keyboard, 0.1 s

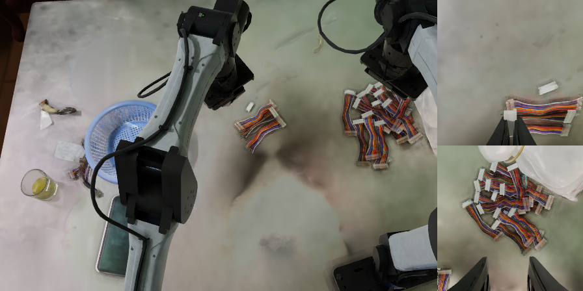R 221 671 357, 18 97 16, 69 0 -72, 31. L -71 784 398, 1 100 2, 83 -2 56, 7. Camera 864, -10 93 36, 99 11 0

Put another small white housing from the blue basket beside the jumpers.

L> d5 f5 w2 e1 x7
